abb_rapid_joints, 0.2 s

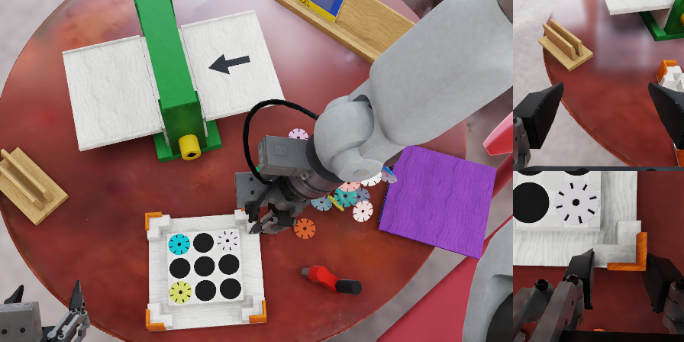R joints -126 -37 42 117 81 -7 3, 353 -219 23, 24 34 -91, 81 -59 -1, 37. L joints 29 -23 42 -132 -64 16 -31, 418 76 153, 69 -49 -53, -58 -82 0, 75. Camera 93 -8 971, 31 -26 -91, -65 -76 0
T_ROB_R: MoveAbsJ [-125.9,-37.1,41.8,116.6,80.6,-6.8,3.2], vmax, fine, tool0;
T_ROB_R: g_MoveTo 37.0;
T_ROB_L: MoveAbsJ [28.5,-23.4,41.9,-132.3,-63.7,16.2,-31.3], vmax, fine, tool0;
T_ROB_L: g_MoveTo 74.5;

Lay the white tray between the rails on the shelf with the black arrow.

T_ROB_R: MoveAbsJ [-122.4,-36.1,40.4,118.2,80.7,-8.2,2.2], vmax, fine, tool0;
T_ROB_R: g_MoveTo 0.0;
T_ROB_L: g_MoveTo 73.5;
